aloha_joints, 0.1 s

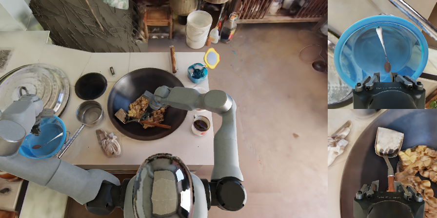R joints -156 -87 84 68 100 -34 -22, 471 160 28, -10 49 -87, 90 -32 -29, 38. L joints 91 46 0 -87 -35 8 50, 316 713 194, -12 40 -91, -96 -28 0, 25. Camera -12 -9 1210, 42 2 -91, 0 -100 -2
[1.594, 0.794, 0.008, -1.523, -0.613, 0.138, 0.873, 0.25, -2.719, -1.522, 1.470, 1.192, 1.753, -0.591, -0.392, 0.37]

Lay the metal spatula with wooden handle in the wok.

[1.594, 0.794, 0.008, -1.523, -0.613, 0.138, 0.873, 0.25, -2.631, -1.488, 1.440, 1.256, 1.781, -0.592, -0.412, 0.38]
